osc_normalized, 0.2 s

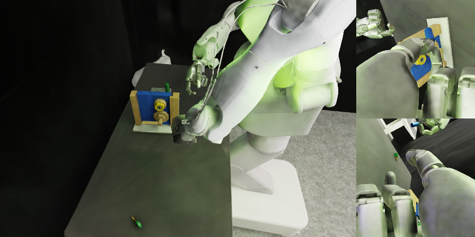R 317 -33 240, -22 97 -13, -33 5 94, 32, tips -51 -70 199, -49 -110 198, -29 -73 101, -9 -76 96, 11 -84 87. L 345 219 269, -32 -58 -75, 87 13 -47, 0, tips -37 92 188, -40 100 188, -23 80 98, -2 81 92, 15 86 84. Camera 364 727 826, 4 -70 -72, -100 -5 0

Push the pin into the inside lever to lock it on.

[0.010, 0.060, 0.040, 0.025, -0.039, 0.036, 0.34, 0.000, 0.000, 0.000, 0.000, 0.000, 0.000, 0.000, 0.000, 0.000, 0.000, 0.000, 0.000, 0.000, 0.000, 0.000, 0.006, -0.064, 0.036, -0.042, -0.024, -0.050, 1.00, 0.000, 0.000, 0.000, 0.000, 0.000, 0.000, 0.000, 0.000, 0.000, 0.000, 0.000, 0.000, 0.000, 0.000, 0.000]
